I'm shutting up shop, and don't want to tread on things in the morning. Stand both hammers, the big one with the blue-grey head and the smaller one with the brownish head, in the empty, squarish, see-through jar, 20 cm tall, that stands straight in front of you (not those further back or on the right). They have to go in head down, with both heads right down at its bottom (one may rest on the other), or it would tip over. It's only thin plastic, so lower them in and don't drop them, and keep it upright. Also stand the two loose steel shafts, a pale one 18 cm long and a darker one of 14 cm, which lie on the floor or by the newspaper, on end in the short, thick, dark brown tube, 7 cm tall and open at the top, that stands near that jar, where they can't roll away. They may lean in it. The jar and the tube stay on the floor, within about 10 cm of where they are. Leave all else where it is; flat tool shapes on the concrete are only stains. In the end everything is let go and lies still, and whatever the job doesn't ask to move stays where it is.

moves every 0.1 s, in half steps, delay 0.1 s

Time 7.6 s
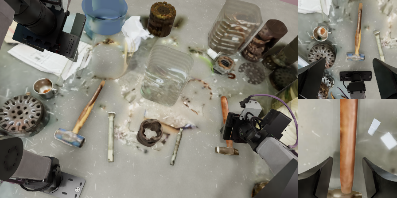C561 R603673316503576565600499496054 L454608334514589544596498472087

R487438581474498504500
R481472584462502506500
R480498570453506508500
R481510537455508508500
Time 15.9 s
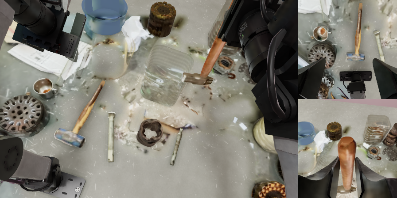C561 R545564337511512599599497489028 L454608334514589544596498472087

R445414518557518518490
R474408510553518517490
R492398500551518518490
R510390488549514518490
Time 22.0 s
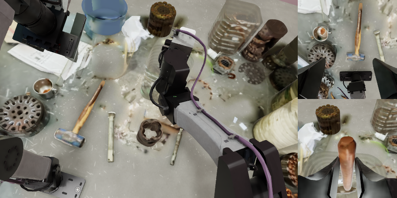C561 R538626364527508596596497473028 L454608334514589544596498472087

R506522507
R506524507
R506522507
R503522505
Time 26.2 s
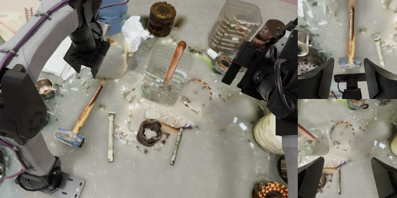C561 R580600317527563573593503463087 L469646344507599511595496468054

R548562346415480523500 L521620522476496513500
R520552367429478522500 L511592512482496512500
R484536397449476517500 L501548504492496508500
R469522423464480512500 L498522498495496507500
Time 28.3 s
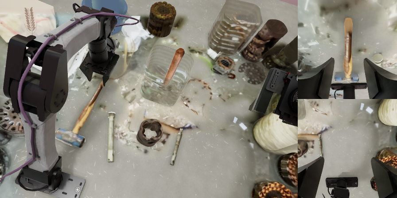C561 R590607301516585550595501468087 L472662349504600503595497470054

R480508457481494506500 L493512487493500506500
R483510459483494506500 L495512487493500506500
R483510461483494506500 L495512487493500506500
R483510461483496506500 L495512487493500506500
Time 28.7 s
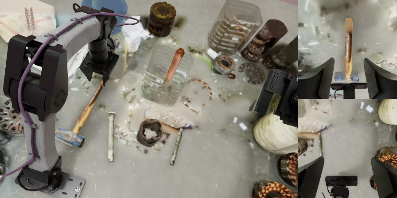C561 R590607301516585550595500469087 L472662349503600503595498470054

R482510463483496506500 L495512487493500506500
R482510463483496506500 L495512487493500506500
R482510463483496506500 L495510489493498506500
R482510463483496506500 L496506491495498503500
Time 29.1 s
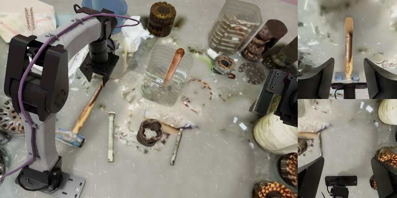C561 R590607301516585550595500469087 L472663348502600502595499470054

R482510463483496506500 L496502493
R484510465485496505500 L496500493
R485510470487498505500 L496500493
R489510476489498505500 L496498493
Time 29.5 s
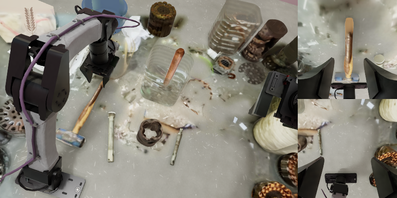C561 R589607298514587547595500470087 L472664348501600501595499470054

R490508482491498504500 L496498493
R492506483493498504500 L496498493
R492506483493500504500 L497498495
R493506485493500504500 L497498495
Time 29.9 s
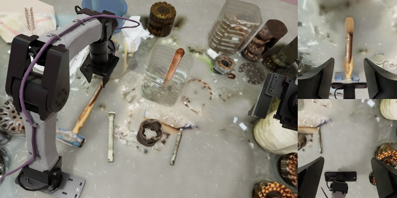C561 R588607298514588546596500471087 L472664348501600501595499470054

R493506485493500504500 L497498495
R493506485493500504500 L496508493
R493506485493500504500 L496516491496500501500
R493506485493500504500 L496542493
R493506487495500503500 L500560500
R496504491 L501562504
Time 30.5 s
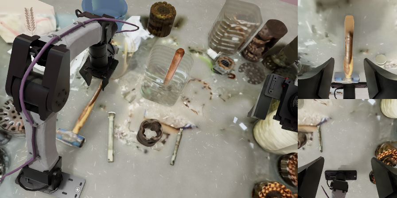C561 R588607297513589544596501471087 L471669345500600498595499470054

R497502495 L502554510
R497502497 L503536516506500499500
L503526516506500499500
L503522514
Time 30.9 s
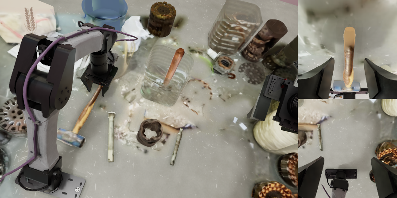C561 R588608296513589544596501471087 L471676346500600497595499470054

L502522508
L501518506
L501514504
L501508506502500500460
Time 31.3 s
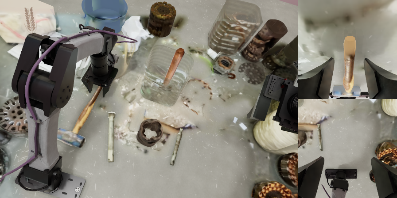C561 R588608296513589544596501471087 L471679346500600498595499470054

L501506506502500500460
L501504504502500500461
L499504504502500500478
L499504504502500500478
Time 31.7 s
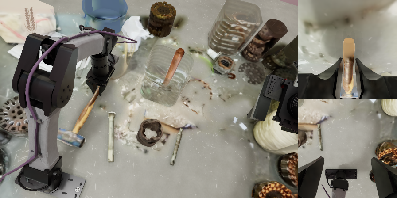C561 R588608296513589544596501471087 L471679346500600498595499470022

L499504504502500500478
L501492506504500499490
L502482510506500499490
L504450518515500495490
L506416525525500492490
L510368535548500485490
L512324546571498478490
L514302546590498470490
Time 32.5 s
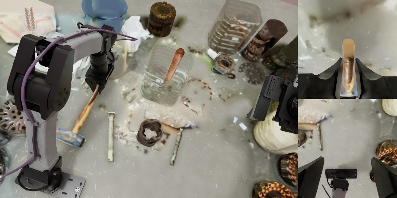C561 R588608296513589543596501471087 L471670346502600508595500470022

L517304548599500466490
L515318542603502465490
L515322540605502465490
L512322536611502463490
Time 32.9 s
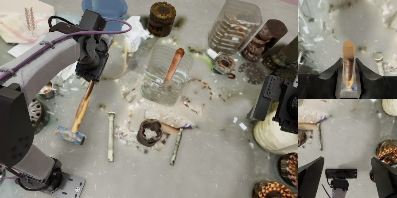C561 R588608296513589543596501471087 L470649342512590542596500471022

L512314536617502462490
L510312528622502461490
L509308521626504460490
L504314509626504460490
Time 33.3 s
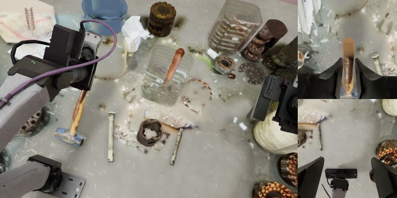C561 R588608296513589543596501471087 L467638334521567571596501471022

L502316498624504461490
L499318486621504463490
L496316474619504464490
L497270476616506467490
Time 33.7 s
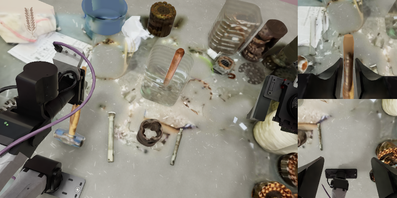C561 R587608296513589544596501471087 L465631327527532591596501471022

L497224476612506467490
L501196487600506472490
L507180486593506476490
L517158482587512477490
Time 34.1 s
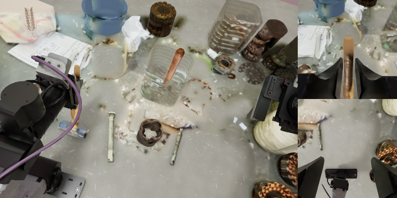C561 R587608296513589544596501471087 L464620326528516595596500472022

L522146479583514478490
L529146473581518478490
L537152463579522479490
L540166460576522475490
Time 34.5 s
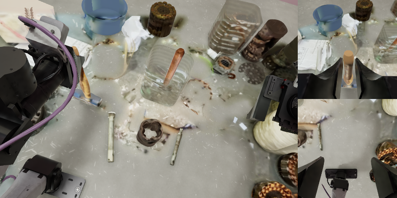C561 R587608296513589544596501471087 L469597329533513593594499467022

L544174460574522472490
L544176458572518466490
L540174457573512459490
L538176459572504454490
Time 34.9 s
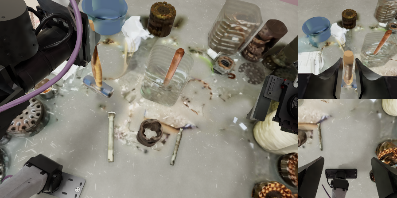C561 R587608296513589544596501471087 L482579330546514588589500454022

L533180462568498446490
L534188470566492438490
L531196475567490430490
L535218482564486427490
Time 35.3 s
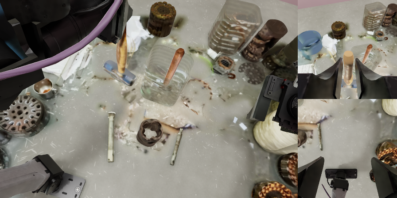C561 R587608296513589544596501471087 L499562331551510586586501449022

L536234488559484424490
L537250492558480420490
L534256495557476414490
L516262490555470412490
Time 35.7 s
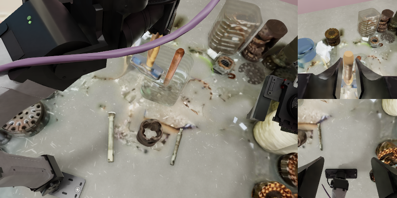C561 R587608296513589544596501471087 L520562335549509587587503451022

L497264488550468411490
L464262483549468414490
L437260481547470414490
L414260480545476416490
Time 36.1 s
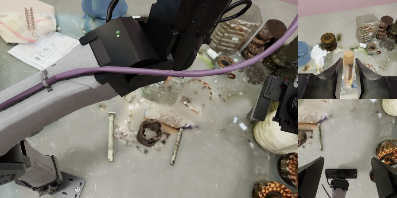C561 R587608296513589544596501471087 L534563336542505591591503458022

L405262478544480421490
L405268476543486423490
L412274474543490423490
L418280471541494424490
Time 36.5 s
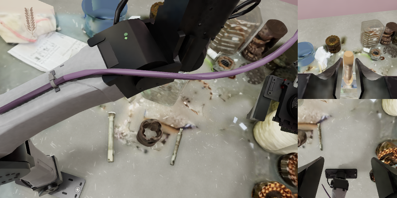C561 R587608296513589544596501471087 L532560337536502593593503464022

L422282470541496424490
L424282470541498426490
L424282470541498426490
L431292474539498426490
L440300480538498428490
L450316495536498429490
L459330507534498431490
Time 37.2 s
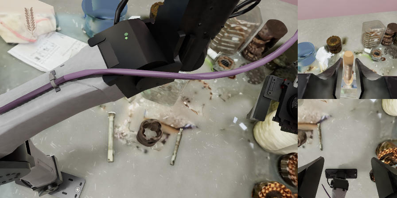C561 R587608296513589544596501471087 L533561338535502593593504464022

L467344517532498432490
L469356527530498432490
L470372523530500432490
L473386516531502434490
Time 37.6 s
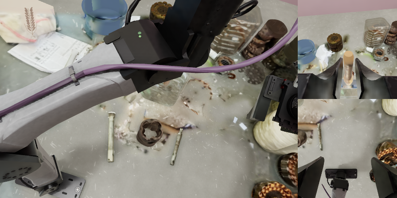C561 R587608296513589544596501471087 L534568344531505595595503468022

L477398509533504435490
L478392503535506433490
L476380501538504428490
L471362500541502426490
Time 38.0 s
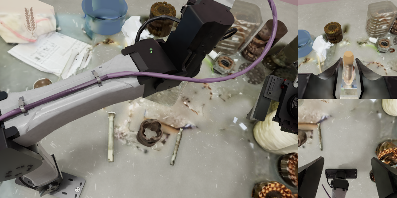C561 R587608296513589544596501471087 L538591348532515594594507467022

L471350500545500423490
L471344500546500422490
L474338502548500422490
L477334505548500422490
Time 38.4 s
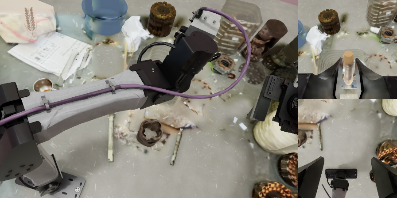C561 R587608296513589544596501471087 L538609349532518593594507466022

L479320505548498422490
L483310508549498424490
L485300507549498424490
L487304507547498426490
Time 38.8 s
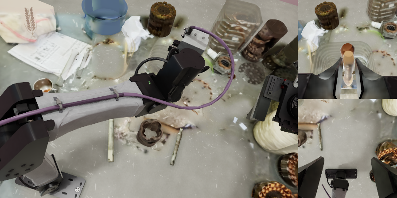C561 R587608296513589544596501471087 L538616349533516593594505466022

L489310506544498429490
L489314505540500432490
L488352501533502444490
L487390499525502456490
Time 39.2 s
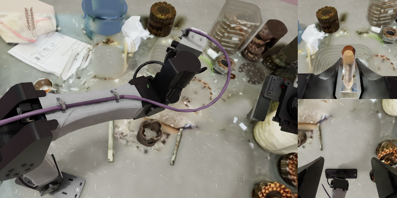C561 R587608296513589544596501471087 L537616350532512594594503467022

L487428497516504468490
L489464496508504480490
L489500498500504492490
L489536498494504501490
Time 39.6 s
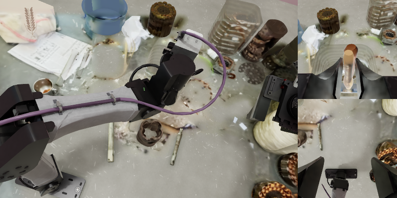C561 R587608296513589544596501471087 L536616349532509594595501467022

L492534500493504504490
L494532501493504504490
L496532501493504504490
L496532501493504504490
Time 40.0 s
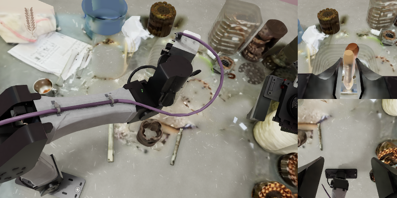C561 R587608296513589544596501471087 L535616349532508594595501467022

L496532501493504506490
L496532501493504506490
L496532501491504506490
L496532501491504506490
L498506502497502503526
L500478502502500500526
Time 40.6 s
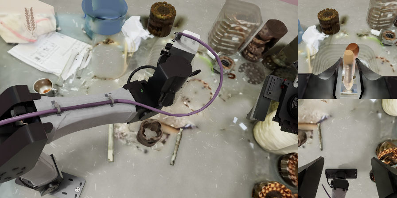C561 R587608296513589544596501471087 L535616349532508594595500468024

L500478502502500500523
L505470503505502495500
L499456496507500492500
L497448488507500492500
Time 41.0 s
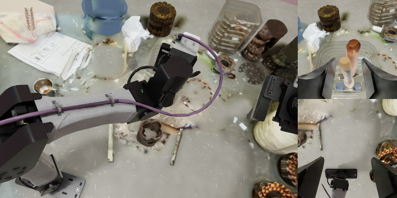C561 R587608296513589544596501471087 L535618349532511594595503468047

L488424464507500492500
L479400439506500490500
R492516500496500501495 L456368420500500490506
R481532498493500504495 L432350413494498491506
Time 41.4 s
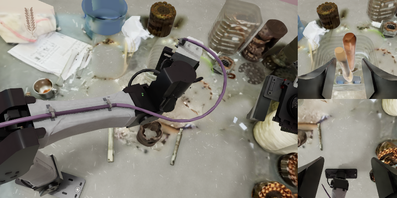C561 R587608296512589543596501471086 L534615341534514593594506465048

R458568497485500507482 L388374436473496498518
R439590503484502510485 L349416457454496506514
R430608509482504510476 L321470478440498517520
R432612517483510508484 L314508483431502521512
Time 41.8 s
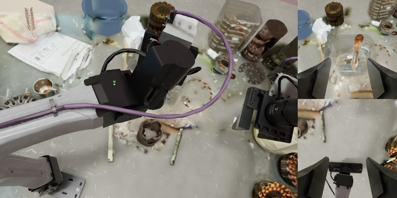C561 R576623292502596529597506475063 L516597335529527592595501469070

R438614524485512505477 L325530475427506522517
R438616526487514505486 L335532465428510518510
R438616536489514505491 L342526459429512513506
R436620543487514505500 L348522460433514513500
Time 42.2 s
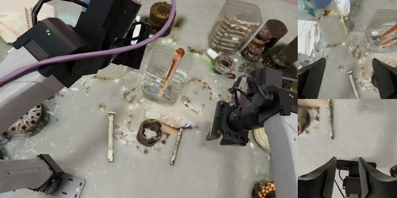C561 R563642291495599516596509473040 L484602338517561578597503477086

R437626557475510499500 L357522464437518510500
R438630563464510496500 L363526464437520510500
R455604555466508493500 L398518463450524505500
R475572544473508489500 L431506466464524502500
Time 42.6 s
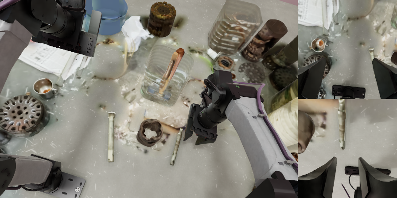C561 R552663297492600495596506472040 L457608339508584554598503482086

R496528536492508490500 L476494466481524496500
R504508528500506490500 L500482473493522495500
R505504515500504490500 L508476482501516494500
R506504511498502490500 L508474488505512493500
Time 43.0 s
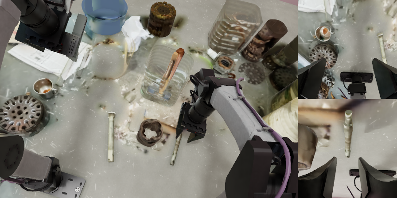C561 R551666300493599491595504469040 L453610335510590543597502474086

R506504511498502492500 L507476494507508492500
R506504511498502492500 L507478496507506492500
R506506511498502492500 L507476496508506492500
R506506511498502492500 L505476497508506492500
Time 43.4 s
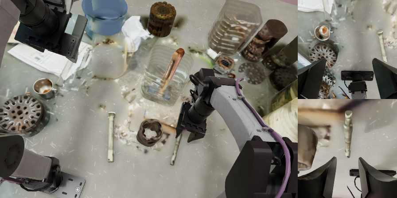C561 R551666300494599492595504469040 L454610335511590543596501473086

R506506511498502492500 L505478497508506492500
R506506511498502492500 L505476497509506494500
R506506511498502492500 L505478497509506494500
R506506507498500492500 L505476497509506494500
R503504503 L505478497509506494500
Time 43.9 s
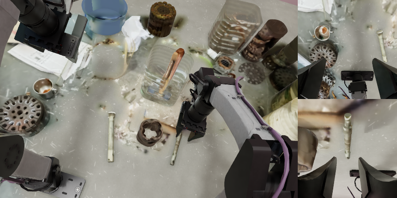C561 R551666301496600492595501468040 L454610335511590543596501473086

L505478497509506494500
L505478497509504494500
L507476496509504494500
L507478496509504494500
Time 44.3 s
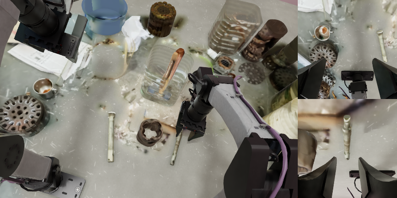C561 R551666301497600492595500469040 L454610335511590543596501473086

L505478497509504494500
L505478497509504494500
L507476496509504494500
L507478496509504494500
L505478497509504494500
L505476497509504494500
L505476497509504494500
L507476496509504494500
R500512498 L507478496509504494500
R500526498 L505478497509504494500
R500550498 L505478497509504494500
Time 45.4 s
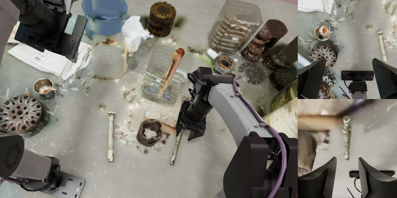C561 R551667301497600491595500469040 L454610335511590543596501473086

R498572498 L505476497509504494500
R497570497 L507476496509504494500
R498558500 L505476497509504494500
R499542506 L505476497509504494500
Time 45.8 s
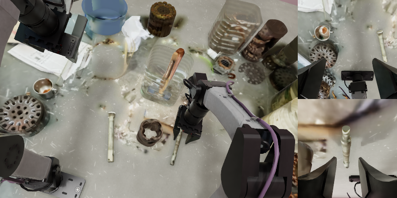C561 R551675301498599489595499469040 L454610335511590543596501473086

R501538504 L507476496509504494500
R500534500 L505478497509504494500
R501530496 L505476497509504494500
R501522496500502502461 L505476497509504494500
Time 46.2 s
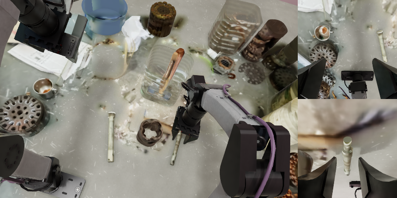C561 R551679302497600491595499469040 L454610335511590543596501473086

R501518496500502502461 L505478497509504494500
R501516494500500500479 L507478496509504494500
R499514494500502502485 L507476496509504494500
R501514494500502502485 L505476497509504494500
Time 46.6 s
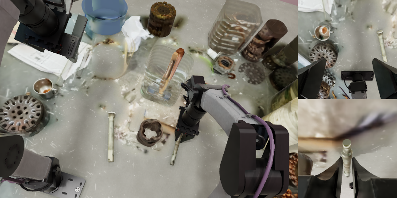C561 R551679302498600491595499469016 L454610335511590543596501473086

R501514494500500502485 L505478497509504494500
R498504492 L507476496509504494500
R498494490 L505476497509504494500
R498468490 L505478497509504494500
R497442488498502502490 L505478497509504494500
R499408488515506503490 L507478496509504494500
R501380485534510505490 L505476497509504494500
R500366484559514506490 L505476497509504494500
R500372471569518505490 L507476496509504494500
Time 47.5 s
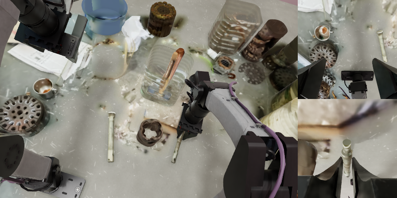C561 R551665303497600506594504467017 L454610335511590543596501473086

R487390470572512501490 L507478496509504494500
R477398489579508495490 L505476497509504494500
R461394510583498488490 L505476497509504494500
R450386523586494483490 L505478497509504494500
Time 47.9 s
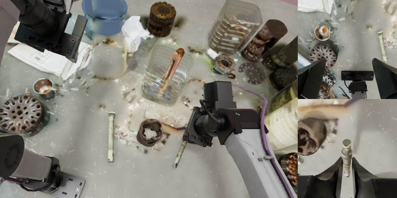C561 R547648294500593538594513469017 L454610335511590543596501473086

R444382533588494481490 L505476497509504494500
R443380537590496480490 L507476496509504494500
R443386541592502482490 L505478497509504494500
R447386546595506485490 L505478497509504494500
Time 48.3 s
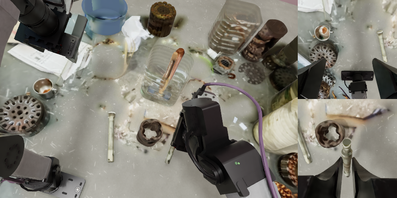C561 R535635294502573568599509487017 L454610335511590543596501473086

R453398555598510491490 L507478496509504494500
R458402562601512494490 L505478497509504494500
R469414564596514498490 L505476497509504494500
R473416565592516500490 L507476496509504494500
